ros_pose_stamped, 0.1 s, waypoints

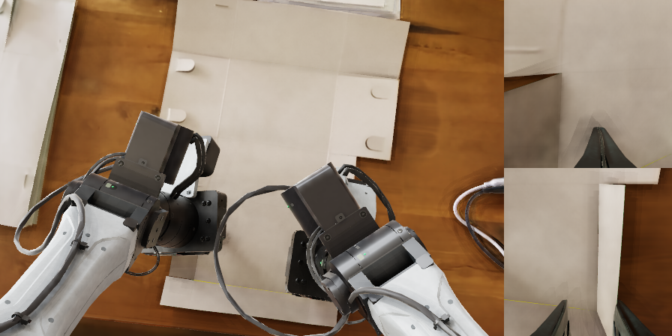R 211 -51 40, 2 17 -99, -9 -98 -17, 30. L 253 68 15, 1 -46 -89, 3 -89 46, 0. Camera 153 21 951, 19 1 -98, 5 -100 0
right_pose: {position: {x: 0.2114, y: -0.0508, z: 0.0402}, orientation: {x: -0.995, y: 0.048, z: -0.008, w: 0.086}}
right_gripper: {position: 0.0304}
left_pose: {position: {x: 0.2533, y: 0.0680, z: 0.0153}, orientation: {x: 0.971, y: 0.016, z: 0.002, w: 0.239}}
left_gripper: {position: 0.0000}

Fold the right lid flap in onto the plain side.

right_pose: {position: {x: 0.2112, y: -0.0502, z: 0.0402}, orientation: {x: -0.995, y: 0.047, z: -0.004, w: 0.083}}
right_gripper: {position: 0.0297}
left_pose: {position: {x: 0.2481, y: 0.0739, z: 0.0050}, orientation: {x: 0.977, y: 0.016, z: -0.005, w: 0.214}}
